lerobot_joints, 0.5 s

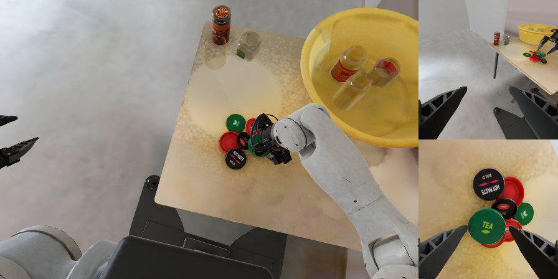R joints -55 -51 37 -97 -37 -2 76, 404 -111 51, 11 21 -97, 69 69 23, 82. L joints 155 -45 -151 -94 -41 6 -62, 249 505 202, 72 -40 -57, -49 -87 0, 82. Camera 103 -9 860, 32 7 -94, 22 -98 0
{"right_j1.pos": -55.0, "right_j2.pos": -51.3, "right_j3.pos": 36.7, "right_j4.pos": -96.5, "right_j5.pos": -37.3, "right_j6.pos": -2.3, "right_j7.pos": 75.6, "right_grip.pos": 100, "left_j1.pos": 155.3, "left_j2.pos": -45.1, "left_j3.pos": -151.5, "left_j4.pos": -94.5, "left_j5.pos": -41.1, "left_j6.pos": 5.6, "left_j7.pos": -62.4, "left_grip.pos": 100}

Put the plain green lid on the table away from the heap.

{"right_j1.pos": -52.9, "right_j2.pos": -51.9, "right_j3.pos": 31.9, "right_j4.pos": -93.3, "right_j5.pos": -36.9, "right_j6.pos": -1.7, "right_j7.pos": 72.1, "right_grip.pos": 77, "left_j1.pos": 155.3, "left_j2.pos": -45.1, "left_j3.pos": -151.5, "left_j4.pos": -94.5, "left_j5.pos": -41.1, "left_j6.pos": 5.6, "left_j7.pos": -62.4, "left_grip.pos": 100}
